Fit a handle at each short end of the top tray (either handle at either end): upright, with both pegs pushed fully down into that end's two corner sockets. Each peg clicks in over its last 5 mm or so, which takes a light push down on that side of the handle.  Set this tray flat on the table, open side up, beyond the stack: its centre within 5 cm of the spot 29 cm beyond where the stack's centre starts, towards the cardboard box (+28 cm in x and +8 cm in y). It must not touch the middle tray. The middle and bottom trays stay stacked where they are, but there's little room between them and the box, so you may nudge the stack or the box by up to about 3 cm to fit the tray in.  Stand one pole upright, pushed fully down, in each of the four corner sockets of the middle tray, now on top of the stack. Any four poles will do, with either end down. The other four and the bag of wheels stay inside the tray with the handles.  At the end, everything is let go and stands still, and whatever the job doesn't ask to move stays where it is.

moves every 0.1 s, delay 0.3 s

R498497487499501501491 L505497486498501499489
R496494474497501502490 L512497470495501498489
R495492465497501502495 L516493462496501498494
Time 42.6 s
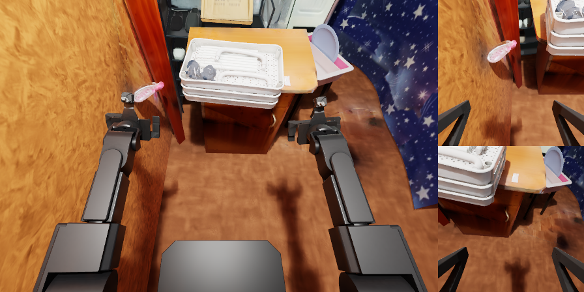C560 R574631348509554584599484499099e581607229 L437629350490551586599514502099e431607230

R496493475 L513496472498501498500
R495490478499501503490 L514494474498502497489
R495490473498502504490 L517494469496502497489
R493490466498502503495 L520494461495502496495
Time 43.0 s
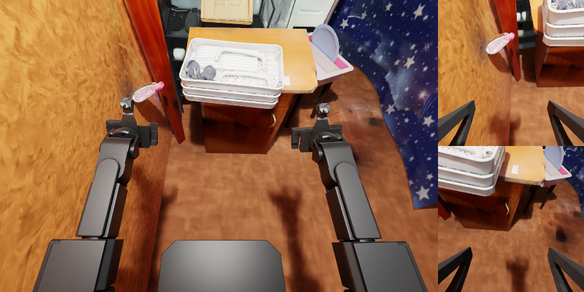C560 R574630338510557581599484499089e581608222 L439627340491555583599514501087e431608223

R492495475498501503500 L516497472497501497500
R492492477499500503491 L518494474498501496489
R493490473498501504491 L520494468496502496489
R493491465497502504495 L523494460495503496494
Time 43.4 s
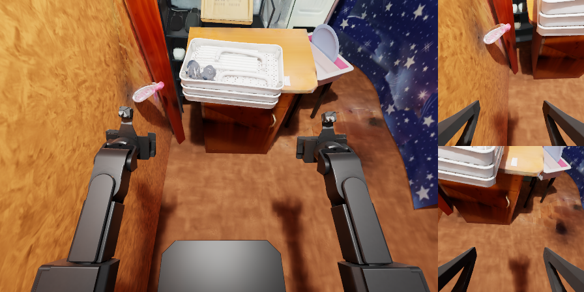C560 R573628328510561579599486498079e580607214 L442625330493560580599513499076e431608216

R493494475498501503500 L518496472497502497500
R493491477499501503490 L518494474497501496489
R494491473498502503490 L519494468496501496489
R492492465497502504495 L522494460495502496494
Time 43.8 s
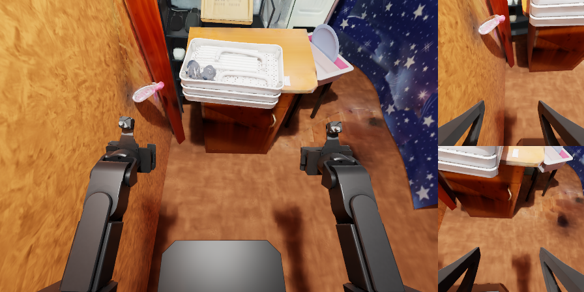C560 R571626318510564576599489497069e579606205 L446623319495564576599511497064e433607207

R493494475498501503500 L517496471496502497500
R494491477499501503491 L515492475498502497489
R494491472497502504491 L516493469496501497489
R493492464496502504495 L520494459494502497495
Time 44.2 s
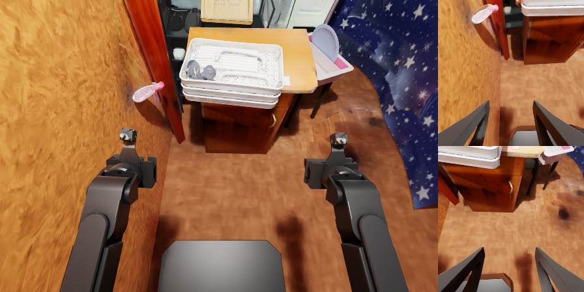C560 R569624306509568573600491496059e578604195 L452621307499569572600507495052e435605197

R494493476498501503500 L517495471496501497500
R494492477499502503490 L515493474497501497489
R494492472498502503490 L516493469496501497489
R493493466497502504495 L518494463495501497494
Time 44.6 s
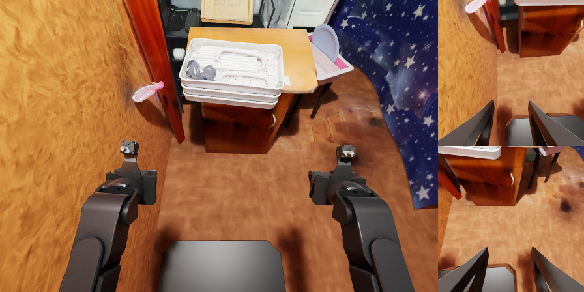C560 R568622297508571570600493495050e576601187 L455620297501573569600505493041e436603189

R496493475497502503500 L514495471496501497500
R496492481498502503490 L509495486
R496492483499501502490 L505497494
R496495482499501502495 L505499496
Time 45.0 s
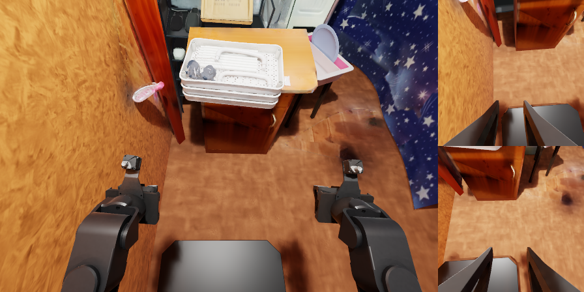C560 R567620286508574567600496493039e575597178 L460618286504576565600503491029e438599181

R496496485499501502500 L505500496
R496496488499502502500 L505500496
R497496490 L504500497
R497496491499501502500 L503500498
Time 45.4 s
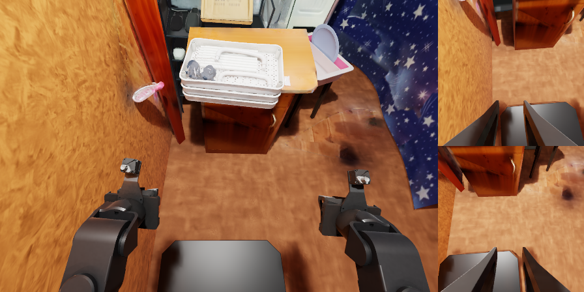C560 R566619280507575565600497493029e574594172 L460617285504576565600502491029e439598180

R497497491 L502500499
R497496492 L502500499
R497497492
R498497495
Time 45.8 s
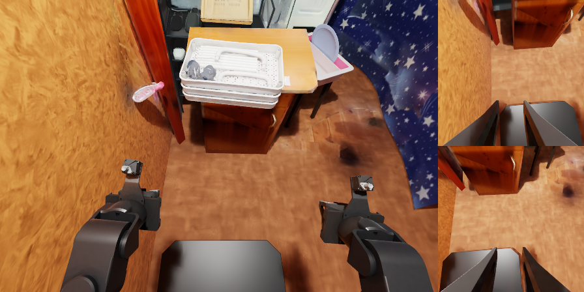C560 R565618276507576565600498492029e573591168 L461617284505576564600501491029e439598179

R498498497
R498498499
R498499498
R498499498
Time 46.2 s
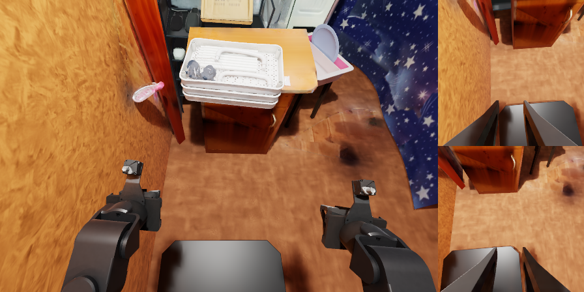C560 R565617274507576564600498492029e573590167 L461617284505577564600501491029e439598179

R498499498
R498499499
hold
B505500500
B510501499
